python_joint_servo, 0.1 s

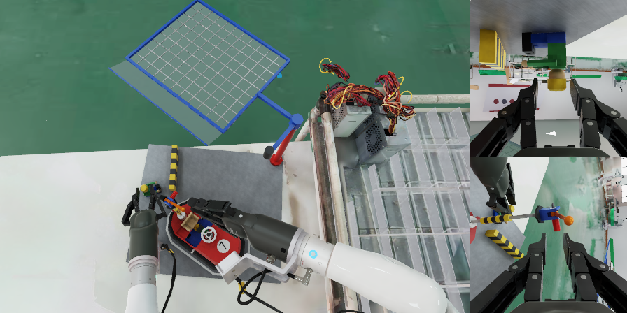R joints 86 -60 -60 59 -59 -45 -59, 561 93 280, 37 85 -39, 37 25 90, 20. L joints -55 82 55 -54 -131 43 -10, 641 268 65, 87 22 -45, -25 97 -2, 38. Camera 447 23 918, 34 -3 -94, 3 -100 4
right.servo_j([1.495, -1.045, -1.052, 1.028, -1.024, -0.783, -1.030])
right.gripper.move(0.020)
left.servo_j([-0.967, 1.431, 0.959, -0.942, -2.295, 0.746, -0.183])
left.gripper.move(0.038)

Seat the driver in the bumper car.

right.gripper.move(0.021)
left.servo_j([-0.979, 1.433, 0.968, -0.910, -2.294, 0.739, -0.200])
left.gripper.move(0.032)
